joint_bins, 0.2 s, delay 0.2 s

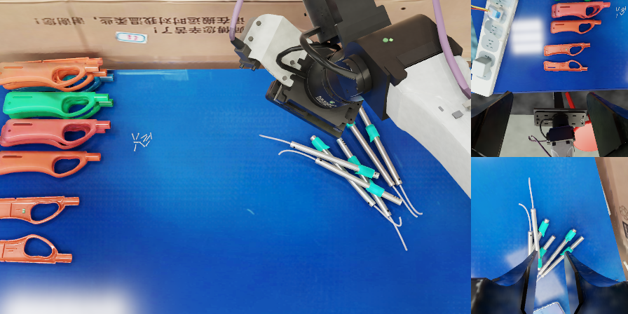R joints 28 112 95 -50 -7 -39, 391 -101 127, 29 30 -91, 91 -39 16, 30. L joints 11 86 111 -88 5 10, 273 355 317, 46 0 -89, 1 -100 0, 87. Camera 52 -9 817, 36 2 -93, 5 -100 0

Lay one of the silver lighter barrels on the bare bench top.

128 129 129 127 128 128 87 128 128 128 128 128 128 255
